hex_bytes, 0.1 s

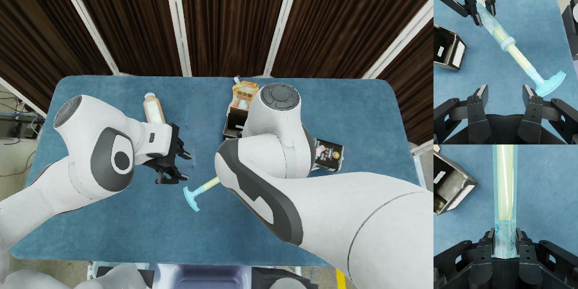R 91 701 229, -5 100 -3, 53 0 -85, 26. L -93 651 195, 49 87 -4, -8 0 -100, 48. Camera 871, -1 93 37, 100 1 0

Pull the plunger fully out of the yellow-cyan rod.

7C982F7E880B8048EDFFA8008008008008008006E6
